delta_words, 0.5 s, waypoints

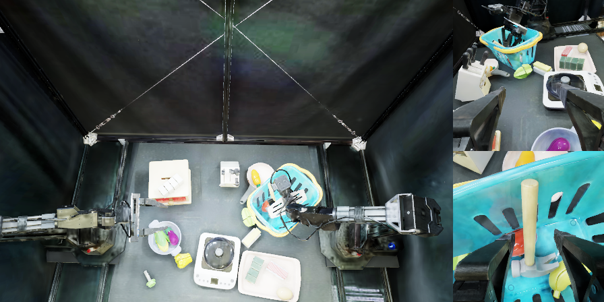R 209 1152 365, -28 78 55, 89 -1 46, 43. L -184 1022 254, 99 16 6, 4 11 -99, 59. Camera 1239, 2 90 44, 100 -2 0

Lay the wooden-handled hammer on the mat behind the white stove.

R left 8 down 1 away 7 tipaway 1 tipleft 1 close 1 L tipaway 0
